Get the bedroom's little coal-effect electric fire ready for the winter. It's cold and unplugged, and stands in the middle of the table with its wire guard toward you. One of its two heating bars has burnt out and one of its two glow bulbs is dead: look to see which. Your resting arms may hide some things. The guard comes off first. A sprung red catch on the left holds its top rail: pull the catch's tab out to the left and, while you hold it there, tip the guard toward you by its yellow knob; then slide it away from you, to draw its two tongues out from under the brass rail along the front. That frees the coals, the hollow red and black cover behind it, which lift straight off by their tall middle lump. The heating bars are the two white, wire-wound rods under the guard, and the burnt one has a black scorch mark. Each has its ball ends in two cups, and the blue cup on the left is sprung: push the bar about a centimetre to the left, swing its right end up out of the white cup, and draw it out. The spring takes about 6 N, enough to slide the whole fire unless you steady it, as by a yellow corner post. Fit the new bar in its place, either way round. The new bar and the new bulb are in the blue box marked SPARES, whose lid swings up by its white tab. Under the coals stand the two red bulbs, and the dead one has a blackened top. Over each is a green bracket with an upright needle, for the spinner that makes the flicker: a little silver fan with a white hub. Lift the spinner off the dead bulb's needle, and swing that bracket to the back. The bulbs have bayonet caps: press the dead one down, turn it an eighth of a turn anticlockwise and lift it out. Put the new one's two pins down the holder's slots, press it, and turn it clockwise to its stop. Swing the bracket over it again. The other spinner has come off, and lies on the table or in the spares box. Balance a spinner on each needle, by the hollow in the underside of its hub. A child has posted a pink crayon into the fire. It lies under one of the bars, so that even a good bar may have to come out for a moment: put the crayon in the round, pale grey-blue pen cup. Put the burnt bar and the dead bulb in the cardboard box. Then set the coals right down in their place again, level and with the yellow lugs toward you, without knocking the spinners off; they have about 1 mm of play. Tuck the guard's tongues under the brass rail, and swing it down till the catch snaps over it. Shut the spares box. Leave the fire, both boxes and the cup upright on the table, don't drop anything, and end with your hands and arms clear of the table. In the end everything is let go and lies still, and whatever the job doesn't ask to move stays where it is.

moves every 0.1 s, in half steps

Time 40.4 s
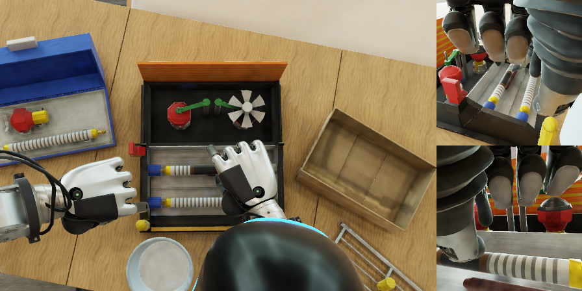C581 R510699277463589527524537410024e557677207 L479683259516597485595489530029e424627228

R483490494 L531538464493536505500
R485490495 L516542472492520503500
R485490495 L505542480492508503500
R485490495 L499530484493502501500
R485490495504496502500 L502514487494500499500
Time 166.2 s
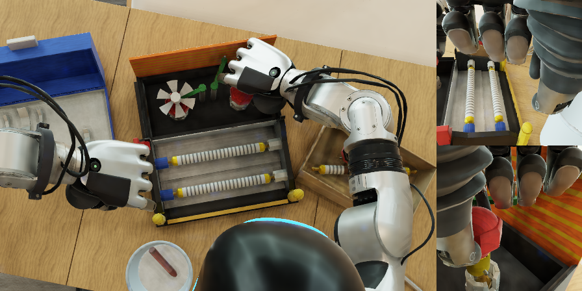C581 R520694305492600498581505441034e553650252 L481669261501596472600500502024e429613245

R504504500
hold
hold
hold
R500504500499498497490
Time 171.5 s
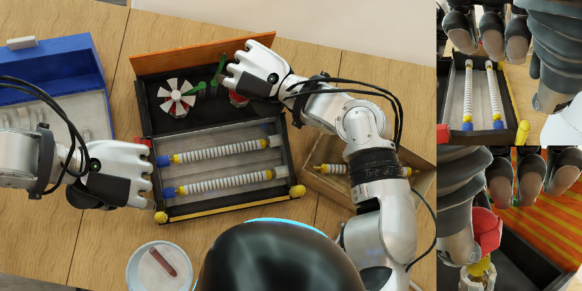C581 R519695306492599509582512445034e555653250 L481669261501596472600500502024e429613245

hold
R503504499
R501510498
R501514498
R504518497
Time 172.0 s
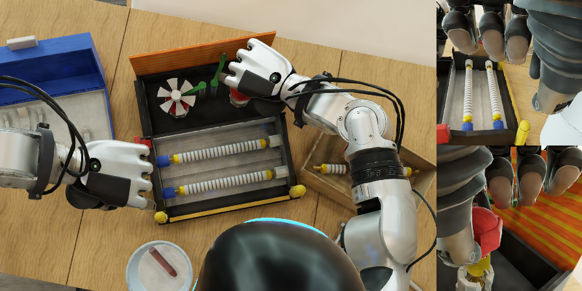C581 R520695307491599509582513444034e555653250 L481669261501596472600500502024e429613245

R502520496
R502520496
R501516498
R502512496
R501508498
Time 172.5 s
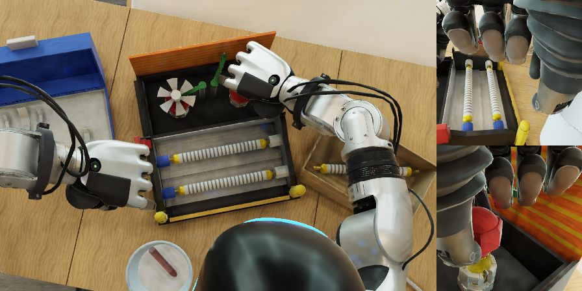C581 R520698306491599509582512444034e554653250 L481669261501596472600500502024e429613245

R498504499
R501506498
R501504498
R501504498
R501504498
R501504498
R499504497
R501504498
hold
R499504497
R501504498
R502510496
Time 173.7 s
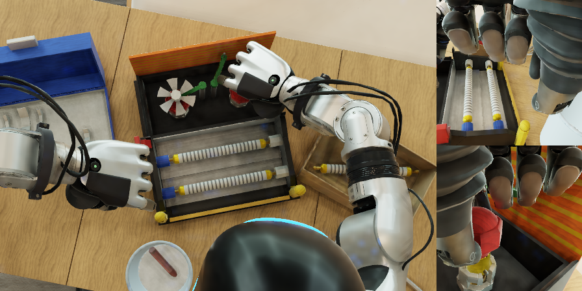C581 R520698306491599509582512444034e554653250 L481669261501596472600500502024e429613245

R503516495496500498490
R503522493
R506526492495502496490
R506528492495500496490
R507532490495500493490
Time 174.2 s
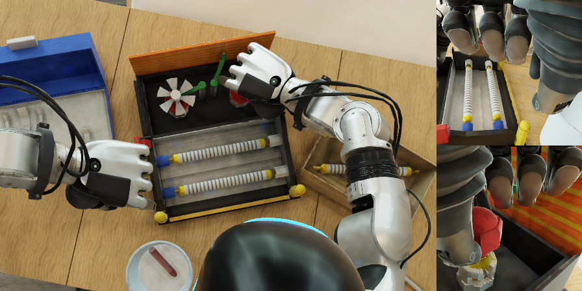C581 R520699307489599509581514443034e554653251 L481669261501596472600500502024e429613245

R507532490493500492490
R505524489495500493490
R508524488492520494490
R503520488489540495490
R504516491487556496490
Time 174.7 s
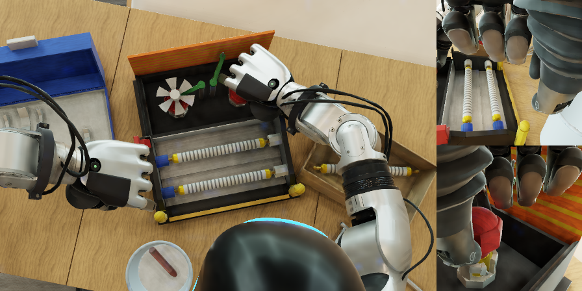C581 R519700307490599509572514432034e555658247 L481669261501596472600500502024e429613245

R508514493483560494490
R505514494485560495490
R506516492485560495490
R509516491488562497490
R507516490491562496490
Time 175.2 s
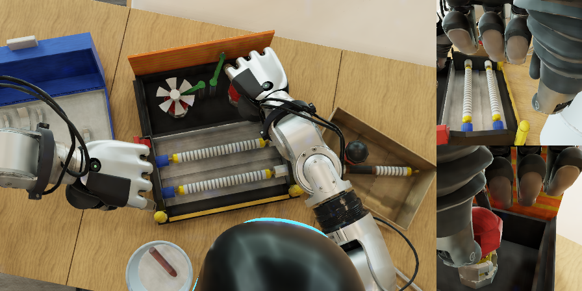C581 R520700307493600505536508407034e554667240 L481669261501596472600500502024e429613245

R508516488494560495490
R509516486494558495490
R509516486495538493490
R509518486495518493490
R505510489496500494490
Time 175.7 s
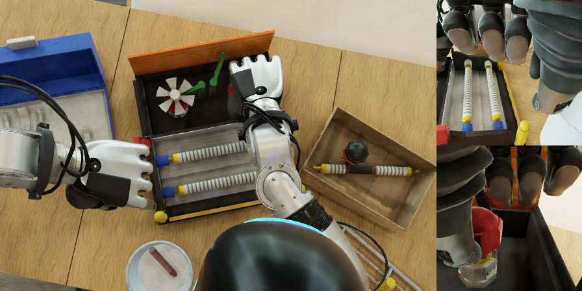C581 R520700307494600506508507401034e547671238 L481669261501596472600500502024e429613245

R503502493497498496490
R503496495499494497490
R499490497500492500490
R499494497501494498490
hold
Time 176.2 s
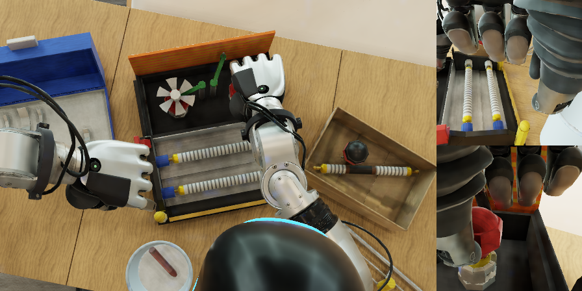C581 R520699306494600505511506401034e548671238 L481669261501596472600500502024e429613245

hold
hold
R499500497501498498514 L509524500503482493500
R499500497501498498513 L520548501509466486500
R498498499501500498508 L533568496514456485506
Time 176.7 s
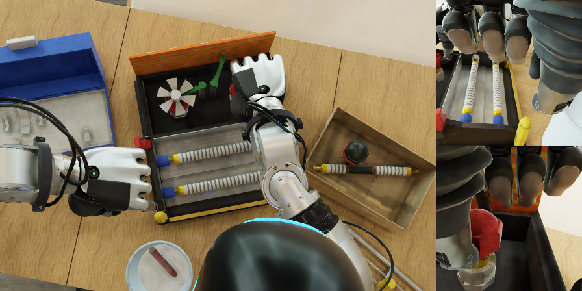C581 R520699306494600506511506401039e549671238 L482675260508596473599496516024e427616242

L544570497520456487506
R501474498 L538562494516466494500
R500446496 L529556490511478501500
R515424474492494512496 L513548491505490504500
R535420450484490523500 L504542491
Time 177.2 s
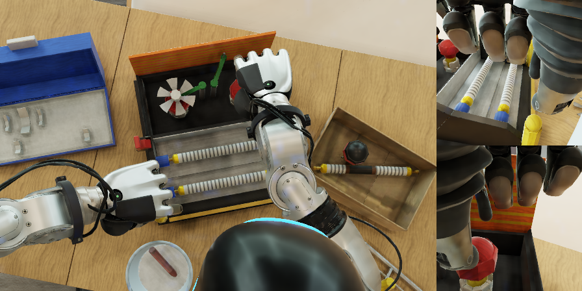C581 R523690304492600503511504401039e552669238 L489687258517597482593490536025e426628237

R548428428480480532494 L498526495
R540438417482472533495 L500512496
R537460418489462523500 L503502495
R530474424497456516500 L505500494
R525494430505450509500 L505500494
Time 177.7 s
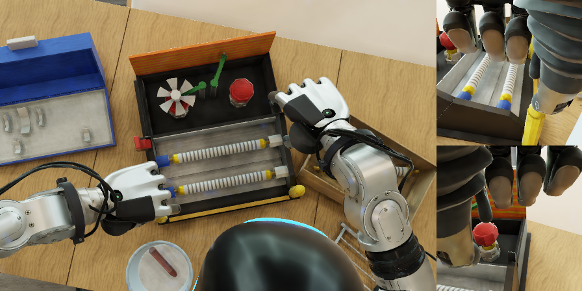C581 R533681290478597490530496405035e567665229 L488690259516597482593492537025e427630237

R521500434511446505500 L505500494
R520508436515444501500 L505500494
R522514437517444497500 L505500494
R522518437518444495500 L504500495
R523518438518444495500 L504500497
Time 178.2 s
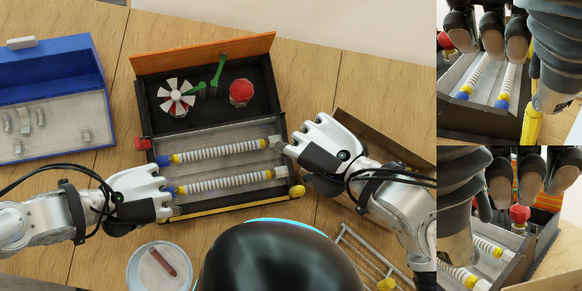C581 R538684275485599493568505427035e576659218 L488690258516597482593492536025e427630236

R520522450514454498500 L501500498
R519528460510464498500 L501500498
R513534477504482500500
R509538486500492500500
R505526494
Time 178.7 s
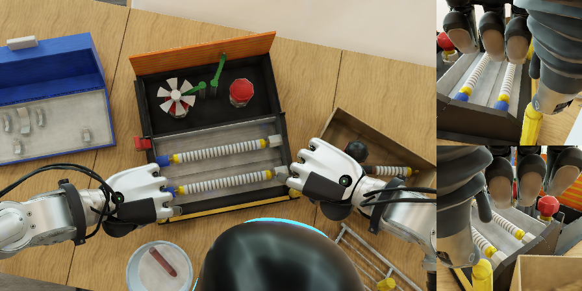C581 R539690269488599497582508444035e577659216 L488690258516597482593491536025e427630236

R506514496
R506506496
R504504495
R504502497
R504502497
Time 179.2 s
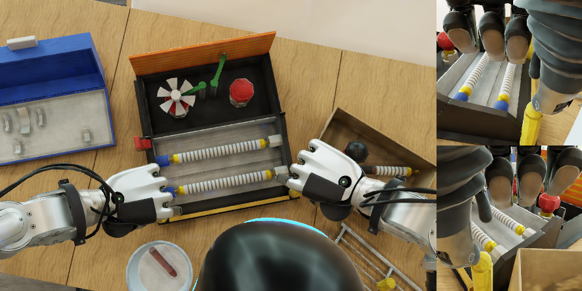C581 R540691269489599497583508444034e577659216 L488690258516597482593491536025e427630236

R504502497
R502502496
R504502497
R504502497
R504502497
R504502497
R502502496
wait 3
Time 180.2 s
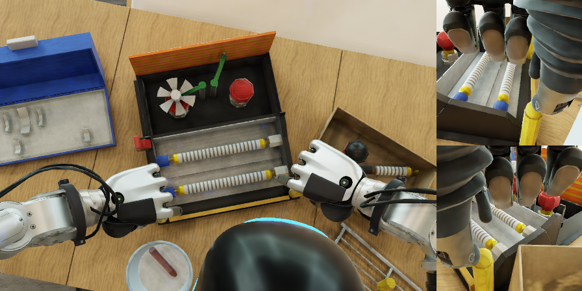C581 R540692269488599496582508444034e577659216 L488690258516597482593491536025e427630236

hold
R500506500 L500510500
R502514501 L500520500503502499500
R504522500 L497528501
R505526498 L497530501
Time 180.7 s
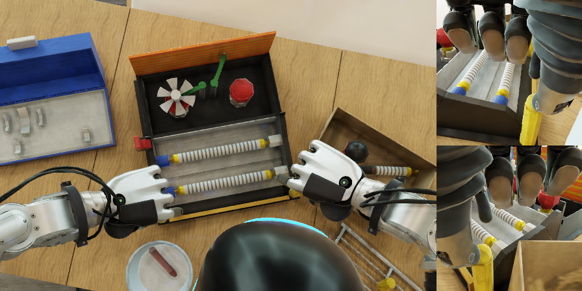C581 R540693269487599496582509443034e576660216 L489693258517597483593490536025e427633236

R503526499 L497532501
R503524499 L496532500
R503526499 L496522500
R503526499 L496510500
R503518499
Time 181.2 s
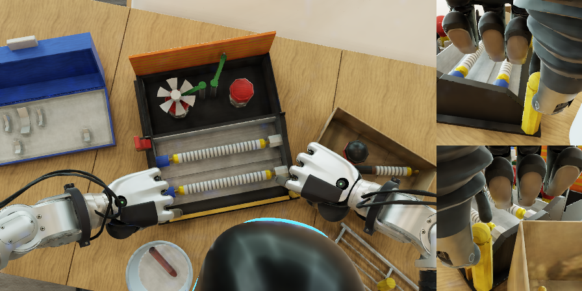C581 R540698269487599496582509443034e575662216 L488698258516597483593490535025e429636236

R501510498
R501506498499500497468 L499500502500502500472
R501504498501500498468 L499500502500502500472
R501504498501500498489 L500500500500502500489
R501502498501500498489 L500500500500502500489
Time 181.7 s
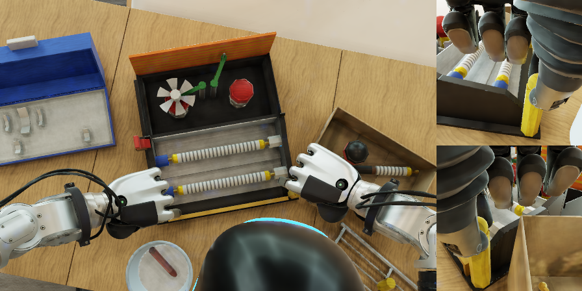C581 R540699269487599497581509443015e575662216 L488698258516597483593490535015e429636236

R501502498499500497489 L500500500500502500489
hold
hold
hold
hold
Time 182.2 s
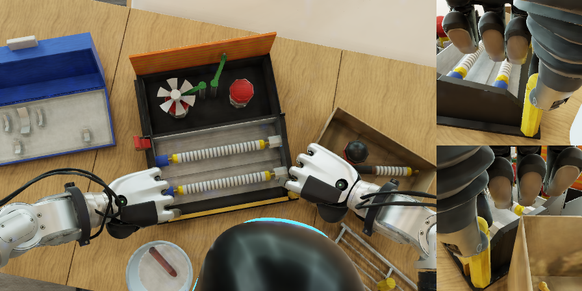C581 R540699269487599497581508442015e575663216 L488698258516597483593490534015e429636236

R499502497
R500502496 L498500499
R497502492500502500490 L495500497502502501490
R495502487500504500490 L493500497502504501490
R494502481500506500490 L491500496500508500490
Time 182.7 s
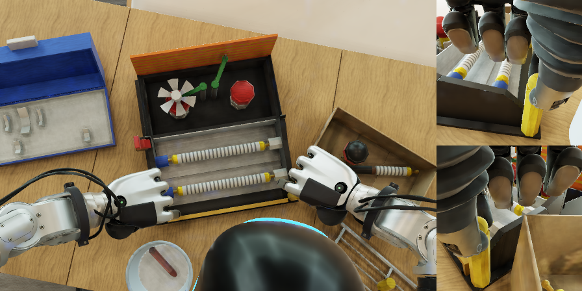C581 R540699267488599497580508441015e575662213 L488698257516597483594490533015e429635237

R491502478500506500490 L487500494500508500490
R489500477500508500490 L486500491500510500490
R488500474500508500490 L486500491500510500490
R489500472500510500490 L486500491500510500490
R490500475500510500490 L486500491499510502490
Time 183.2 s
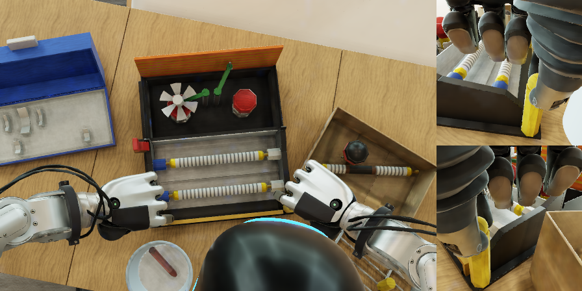C581 R538699262487599498575509435015e575662206 L485698256515597483596490526015e428634238

R489500477500508500490 L486500493499510502490
R490500480501508498490 L487500494500508500490
R492500480501506498490 L489500495500508500490
R493500483501506498490 L491500496500506500490
R494500488 L493500497
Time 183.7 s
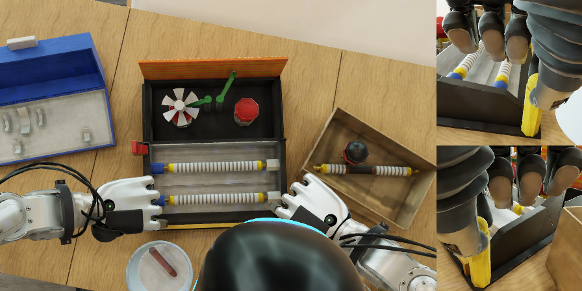C581 R537699258487599498571508430015e574663200 L483698255513597482598490520015e428633238

R495500491 L495500497
R497502496 L496500498
hold
hold
hold
R499502497500500500519 L497500501500500500518
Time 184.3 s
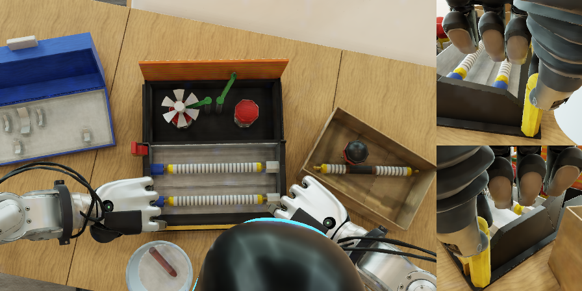C581 R536699258488599499571508430016e574663199 L483698255513597482598490519015e428632238

R499500497500500500519 L497500501500500500518
R498500499500500500512 L497500501500500500512
hold
hold
R497502496
R497502496
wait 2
R499474497 L500484500
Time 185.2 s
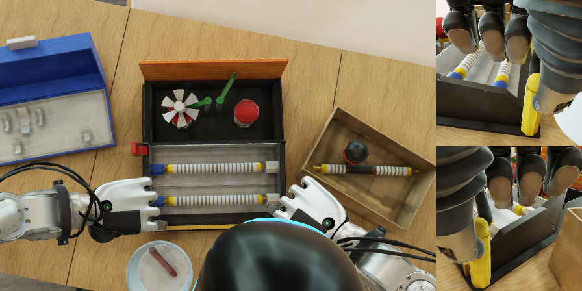C581 R536698257488599499571507430026e574663200 L483698255513597482598490519025e428631238

R498446499 L500468500
R481418522499506502519 L504444506
R465408545497512501519 L510430512502494496500
R447416568494520499529 L511416523501496498493
R441436571486526497521 L513408533500498500493
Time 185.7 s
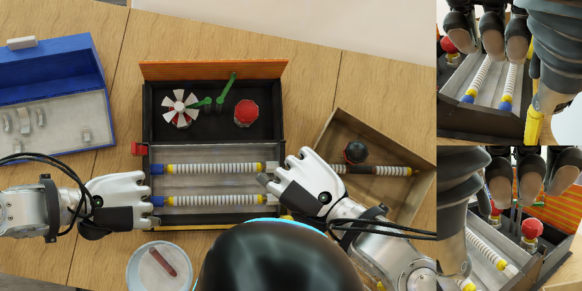C581 R531680268490599502566508425057e574662211 L481686257510598483598494519024e426622239

R440472582481536493516 L510406534492514503500
R444500588477542487508 L507410523484528506500
R455528603479550479505 L503430512482528505500
R465538614484556474500 L497450505484520506500
R480546597490548475500 L498472499490510502500
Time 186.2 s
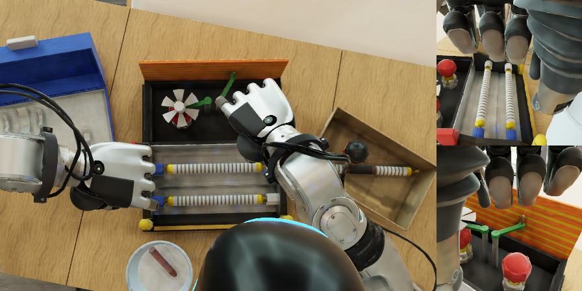C581 R517679289496600493541495409068e559667237 L481671261501597475600500503023e429614245

R490544575493538477500 L500486500
R501542543498522486500 L502494501
R503532526502512492500 L503494504
R506516514504504495500 L505494504
R506502512506502496500 L505494504
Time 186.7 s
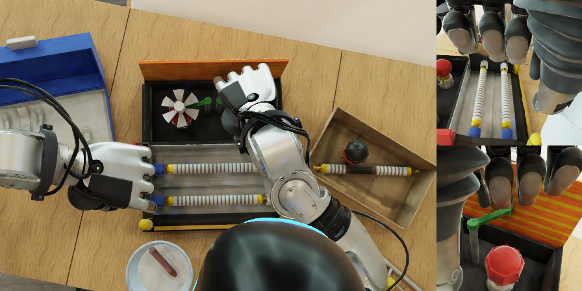C581 R517687295503599488528488405068e552667241 L481671261500596473600501501023e429613245

R502494510506500496500 L505494504
R503492508505500498500 L504494506
R503492508 L504494506
R501490507 L504494506
R501490507 L506494505
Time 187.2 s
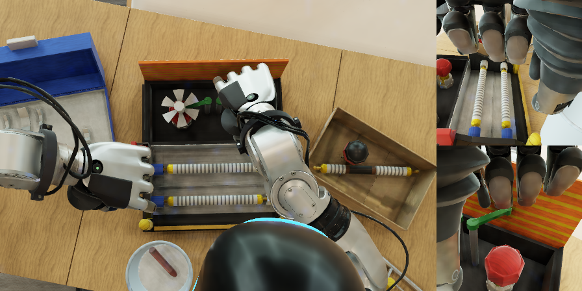C581 R516688295503599489528488405068e552667241 L481671261499596473600501501023e429613245

R501490507 L506494505
R501490507 L506494505
R501490507 L505496504
R503490508 L505496504
R501492507 L505496504
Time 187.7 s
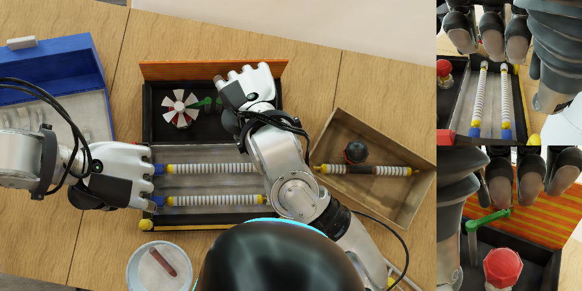C581 R517687296503599490528489405068e552667241 L481670261500596473600500501023e429613245

R502494505 L504496506
R501496503 L504496506
R501496503 L505496504
R501496503 L505496504
R501496503 L505496504
R501496503 L505496504
R501496503 L505496504
L505496504
L505496504
L505496504
L505496504
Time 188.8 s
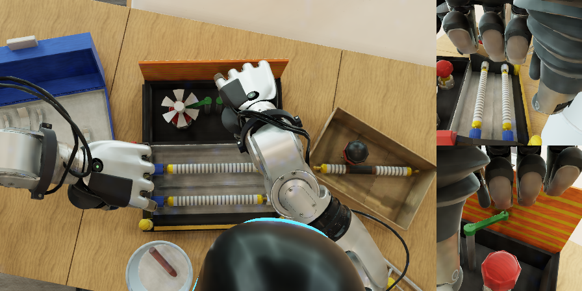C581 R517686296504599491528490405068e552667241 L481670261501596473600500502023e429613245

L504498502
hold
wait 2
R499512502
R501524503
R502534501
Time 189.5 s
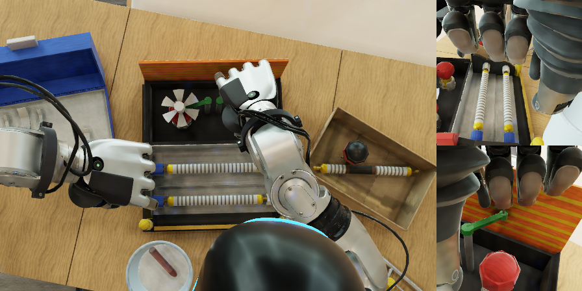C581 R517688297503600491528491404068e552667241 L481670262501596473600500502023e429613246

R501538498
R508526497
R518516495
R520508490
R521506488
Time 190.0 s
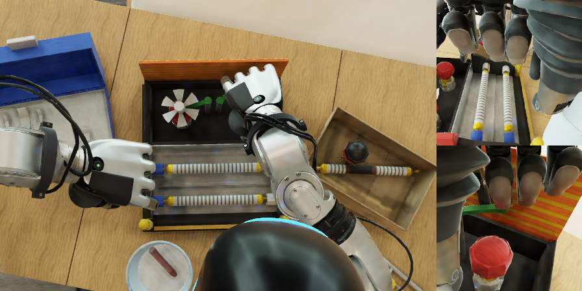C581 R520691297504600492528491404068e554668238 L481670262501596473600500502023e429613246

R515504483
R515504478
R509504473
R505504471
R501504474
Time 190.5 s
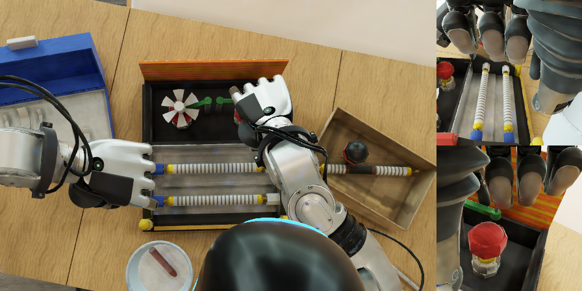C581 R522691292503600492528491404068e557669235 L481670261501596473600500502023e429613246

R501504474
R500504482
R502504487
R500506491
R499508493
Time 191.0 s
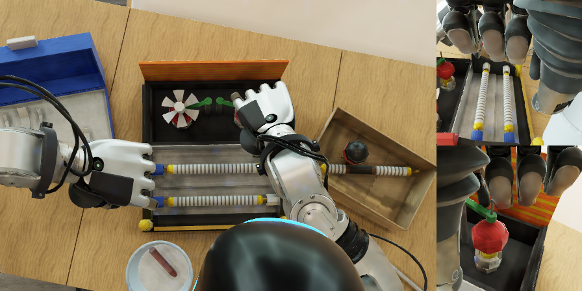C581 R523691291503600493528492404068e558669234 L481670261501596473600500502023e429613246

R497490492
R497474492
R497458492
R496454494
R496470494
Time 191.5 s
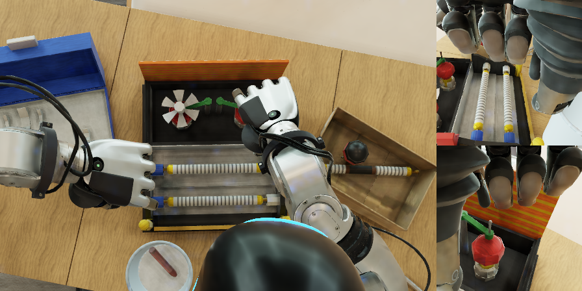C581 R523684290504600492528491404068e558668236 L481670261501596473600500502023e429613246

R498490495
R497502496
R497504496
R497504496
R497504496
R497504496
R497504496
R499504497
hold
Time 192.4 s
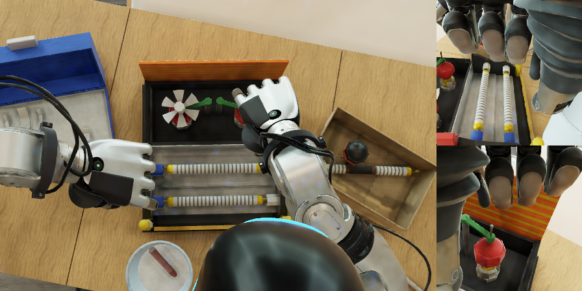C581 R523683290504600491528491404068e558667237 L481670261501596473600500502023e429613246

hold
hold
hold
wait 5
R503496462491494518486
R509492422483488536486
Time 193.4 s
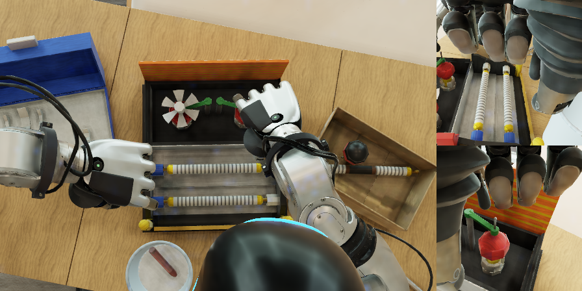C581 R524684286499599487530488405061e560668234 L481670261501596473600500502023e429613246

R511484394481482549478
R509474395484480550486
R501478398492476545484
R494486402497474538490
R484500405507468528490
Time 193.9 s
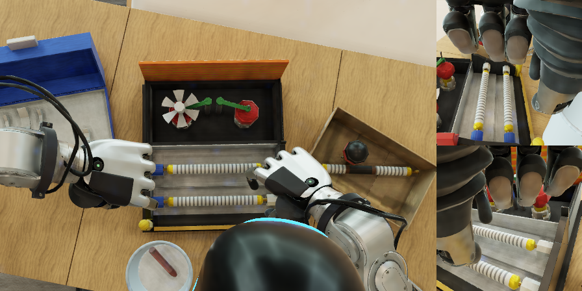C581 R525684262471591471547487412030e570668212 L481670261501596473600500502023e429613246

R477510411515466520495
R467524417525460508500
R460534418531456500500
R454548420537454492500
R449556417537452492500
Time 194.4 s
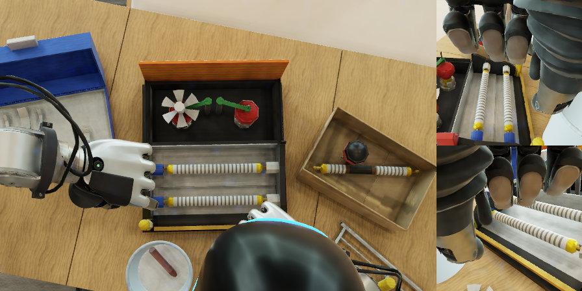C581 R518692244475595481569504428026e571665195 L481670261501596473600500502023e429613246

R457554433530460492500
R467552444521468494500e476508466
R483546467511480496500e480510481
R490542480503488499500
R496528485497492501500
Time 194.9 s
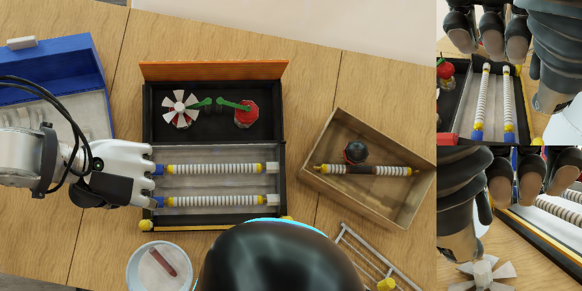C581 R514701239481598492580510441026e567666190 L481670261501596473600500502023e429613246

R494514486495496502500
R492504485495496502500
R492502485495498502500
R492502485495498502500
R492502485495498502500
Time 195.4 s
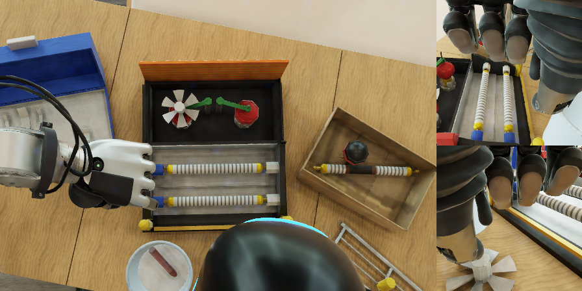C581 R514702239482598491580510441026e567666190 L481670261501596473600500502023e429613246

R492500485495496502500
R492500485495496502500
R492500485496496505500
R490500484496498505500
R490500484496498505500
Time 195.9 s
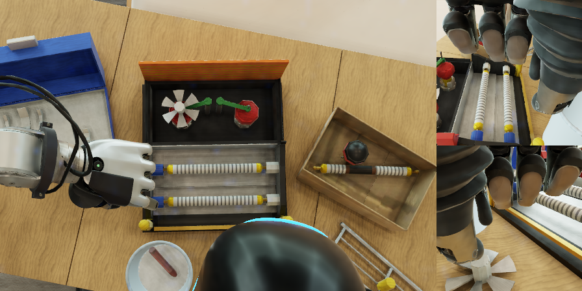C581 R514702239482598492580510441026e567667190 L481670261501596473600499502023e429613246

R492500485495498502500
R492500485495496502500
R492500485495496502500
R492498485496496505500
R492500485496498505500
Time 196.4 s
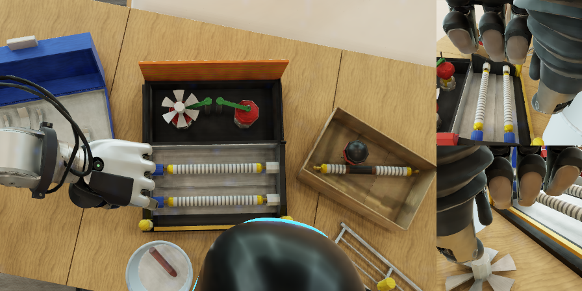C581 R514703239482598492580510441026e567667190 L481670261501596473600499502023e429613246

R492500485494498504500
R492500485495498502500
R492500485495498502500
R492500485496496505500
R492498485496496505500
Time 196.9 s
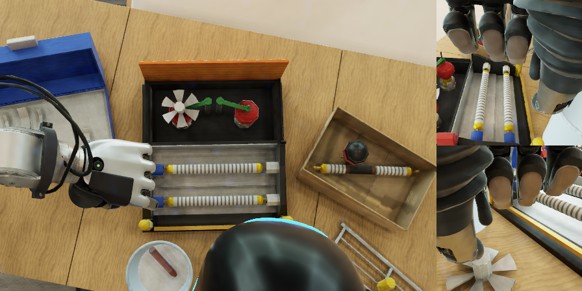C581 R514703238482598492580510441026e567667190 L481670261501596473600499502023e429613246

R492508485494496504500
R494518486494496504500
R494526484494494504500
R494528481492494503500
R494528481492494503500
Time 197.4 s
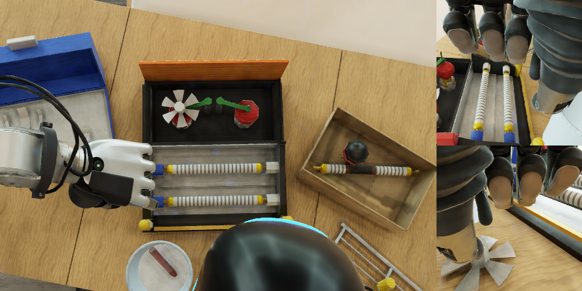C581 R515706239482598490581509442026e566667191 L481670261501596473600499502023e429613246

R492526480493494505500
R494518481494494504500
R491510482494496504500
R490502484494496504500
R492502485496498505500
